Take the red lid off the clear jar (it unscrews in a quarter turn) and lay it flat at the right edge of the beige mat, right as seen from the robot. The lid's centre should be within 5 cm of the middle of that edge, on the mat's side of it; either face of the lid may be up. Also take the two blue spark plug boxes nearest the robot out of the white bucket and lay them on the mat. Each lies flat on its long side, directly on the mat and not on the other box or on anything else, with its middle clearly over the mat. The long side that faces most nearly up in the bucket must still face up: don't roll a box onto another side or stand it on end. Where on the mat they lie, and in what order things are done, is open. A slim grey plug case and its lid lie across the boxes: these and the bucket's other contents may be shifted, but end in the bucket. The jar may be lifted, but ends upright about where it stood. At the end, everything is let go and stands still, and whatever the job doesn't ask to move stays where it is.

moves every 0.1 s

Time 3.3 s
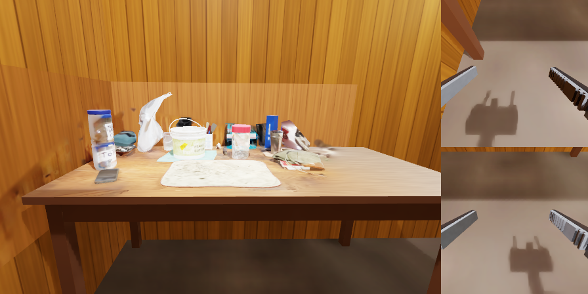C513 R592684385500567574600499501092e596643258 L398699369501567574600499500092e392645240 E500513

R500493500e500493500 L500493500e500493500 B500500502
R499486500e499486500 L499484501e500486501
R498482500e499482500 L499480501e500482501
R499482500e499482500 L500480501e500482501
R499482500e499482500 L500481501e500482501
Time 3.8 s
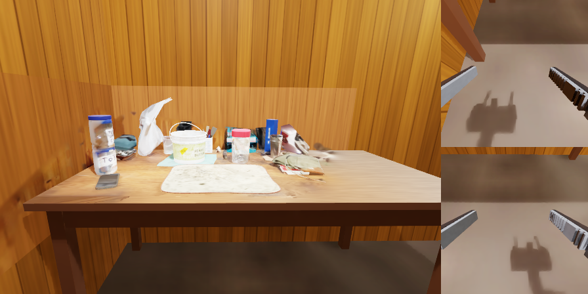C513 R592684385499567574600499501092e597643258 L398699369501567574600499499092e392646240 E500513

R499482500e499482500 L500481501e500482501
R499482500e499482500 L500481501e499482501
R499482500e499482500 L500481501e499482501
R499482500e499482500 L499480501e500482500
R499482500e499482500 L499480501e500482500
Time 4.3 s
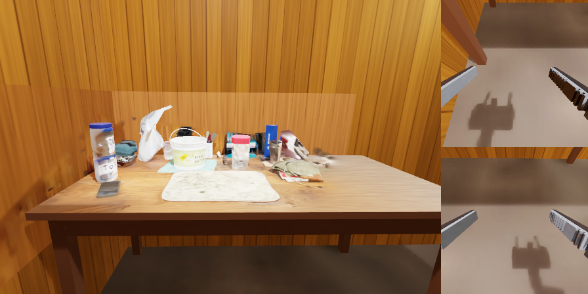C513 R592684385499567574600499501092e597643258 L398699369501567574600499499092e392646240 E500513

R500482500e499483500 L500481501e500483500
R500482500e499483500 L500481501e500483500
R500483500e500482500 L500481501e500482500
R500482500e500482500 L500481501e500482500
R500482500e500482500 L500480500e500482500
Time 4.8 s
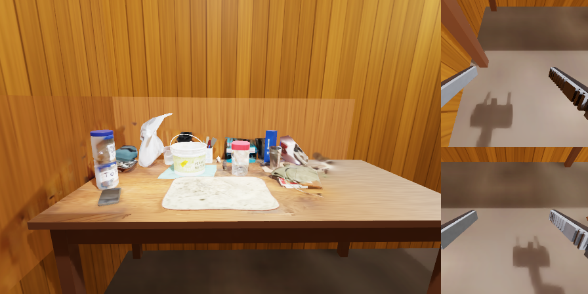C513 R593684385500567574600500501092e596643258 L398699369501567574600499499092e392646240 E500513

R500482500e500482500 L500480500e500482500
R500482500e500482500 L500481501e500482501
R500483500e500482500 L499481501e499482501
R499483500e500482500 L499481501e499482501
R499482500e500482500 L500481501e500482501
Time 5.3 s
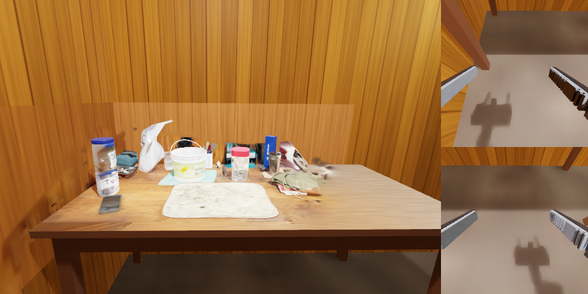C513 R592684385500567574600500501092e596643258 L398699369501567574600499499092e392646240 E500513

R500482500e500482500 L500480501e500482500
R500482500e499482500 L499480501e500482500
R500482500e499482500 L499481501e500482500
R500482500e500482500 L500481501e500482500
R500482500e500482500 L500481501e500482500
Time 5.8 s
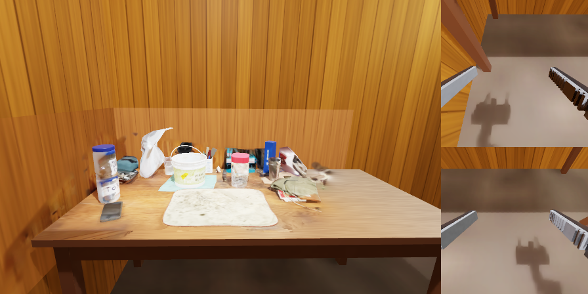C513 R592684385499567574600500501092e596643258 L398699369501567574600499499092e392646240 E500513

R500482500e500482500 L500481500e500482500
R500482500e500482500 L500480501e500482500
R500482500e500482500 L499481501e499482501
R500482500e500483500 L500481501e499482500
R500482500e500482500 L500481501e500482500
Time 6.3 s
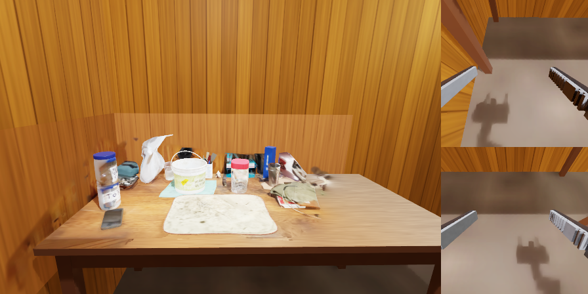C513 R592684385499567574600500501092e596643258 L398699369501567574600499499092e392646240 E500513

R500483500e500482500 L499481501e500482500
R500482500e500482500 L499480500e500482500
R500482500e500482500 L500480501e500482500
R500482500e500482500 L500481501e500482501
R500482500e500483500 L500481501e500482500
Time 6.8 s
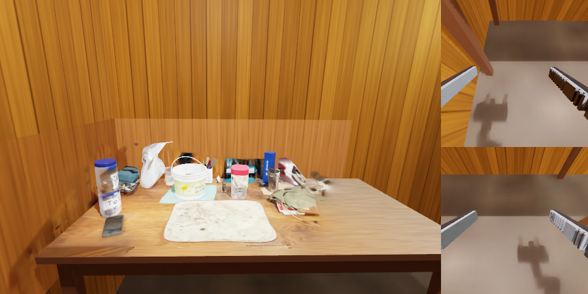C513 R592684385500567574600500501092e596643258 L398699369501567574600499499092e392646240 E500513

R500482500e500483500 L500481501e500482500
R500482500e500482500 L500481501e500482500
R500482500e500482500 L500481500e499482500
R499482500e500482500 L499480501e499482500
R500483500e500482500 L499480501e500482501
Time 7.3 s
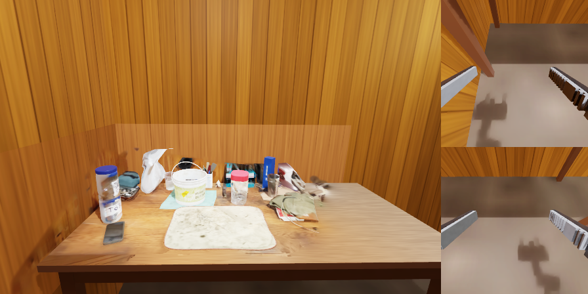C513 R592684385499567574600500501092e596643258 L399699369501567574600499499092e392646240 E500513

R500483500e500482500 L500480501e500482500
R500482500e500482500 L500481501e500482500
R500482500e500482500 L499481501e500482500
R500482500e500482500 L499481501e500482500
R500482500e500482500 L500481500e500482500
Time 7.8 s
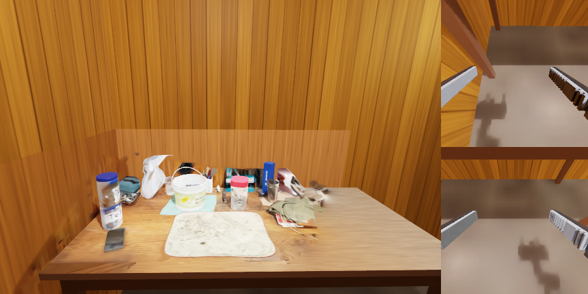C513 R592684385500567574600500501092e596643258 L398699369501567574600499499092e392646240 E500513

R500482500e500482500 L500481500e500482500
R500482499e500483500 L500480501e500482501
R500482500e500483500 L500480501e499482501
R500482500e500482500 L500481501e500482501
R500482500e500482500 L499481501e500482501
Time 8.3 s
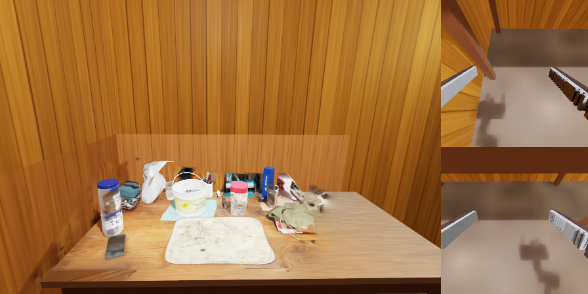C513 R592684385499567574600500501092e596643258 L398699369501567574600499499092e392646240 E500513

R500482500e500482500 L499481501e500482501
R500482500e500482500 L500481501e500482501
R500482500e500482500 L500480501e500482501
R500482500e500482500 L500480501e500482500
R500482500e500482500 L500481501e500482501
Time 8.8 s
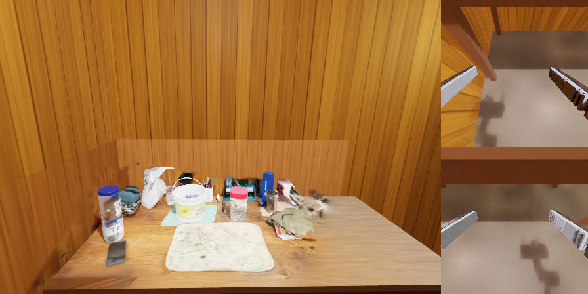C513 R592684385500567574600500501092e596644258 L398699369501567574600499499092e392646240 E500513

R500482500e500482500 L499481501e499482500
R500482500e500482500 L499480501e499482500
R500488500e500488500 L500486501e500488500
R500495500e500495500 L500494501e500495500
Re500499500 Le500499500
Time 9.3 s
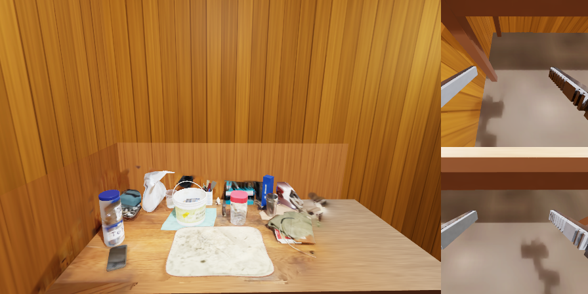C513 R592684385499567574600500501092e596643258 L398699369501567574600499499092e392646240 E500513

Re500499500 L500498500e500499500
Re500499500 L500498501e500499500
Re500499500 L499498501e500499501
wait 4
R500493500e500492500 L500492500e500492500
R500486500e500485500 L500486500e500485500
R501482500e500482500 L500482500e500482500
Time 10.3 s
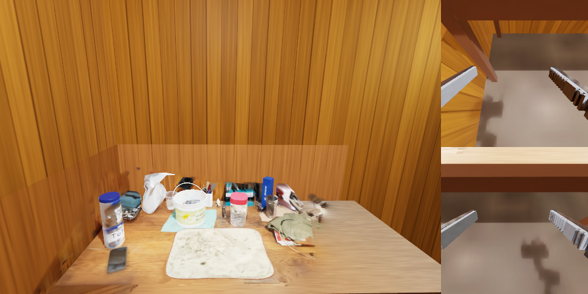C513 R592684385499567574600500501092e596643258 L398698369501567574600499499092e392646240 E500513

R500482500e500482500 L500481500e500483500
R500482500e500482500 L500482500e500483500
R500482500e500482500 L500482500e500482500
R500482500e500482500 L500482500e500482500
R500482500e500482500 L500482500e500482500
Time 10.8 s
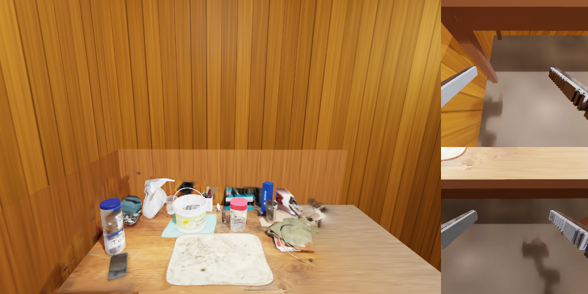C513 R592684385499567574600500501092e596644258 L398698369501567574600499499092e392646240 E500513

R500482500e500482500 L500482500e500482500
R500483500e500483500 L500483500e500483500
R500490500e500490500 L500490500e500490500
R500496500e500497500 L500497500e500497500
Re500499500 Le500499500
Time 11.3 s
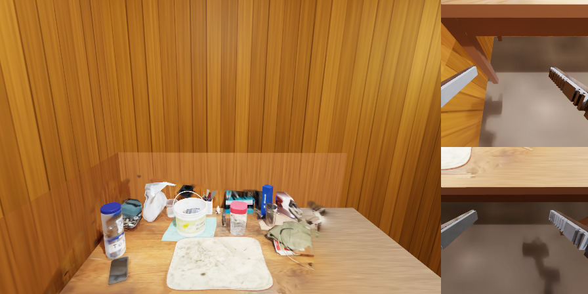C513 R592684385499567574600500501092e596643258 L398698369501567574600499499092e392646240 E500517

Re500499500 Le500499500
Re500499500 Le500499500
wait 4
E500673
E500673
E500627
E500557
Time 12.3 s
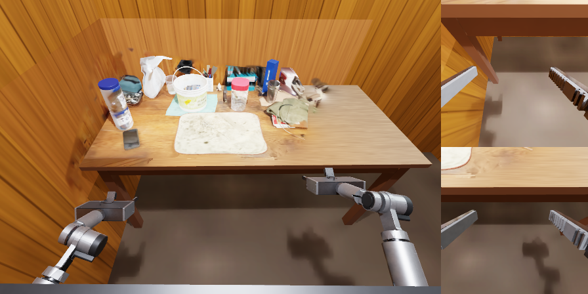C546 R593676378500567574600500500092e596635251 L399690363501567574600499499092e392638235 E500546

E500513
hold
hold
R494499496501499500500 L501497499499500500500
R488497492 L503494498498500500500
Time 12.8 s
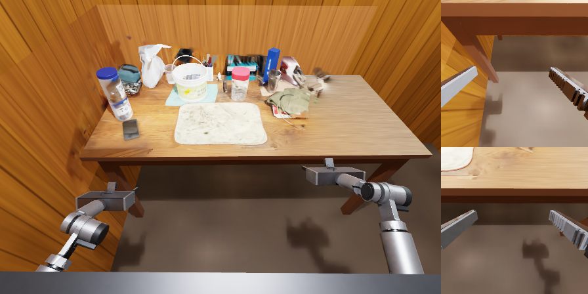C548 R593675378500567575600499501092e596635250 L399690362501568574600499499092e392638235 E500548

R474495483503498501500 L506489496495500500500
R462492477505496501500 L508484494493500500500
R453492470506495501500 L511478492490501500500
R447491465507495502500 L514473490488501500500
R444491463506495502500 L515467490487500501500
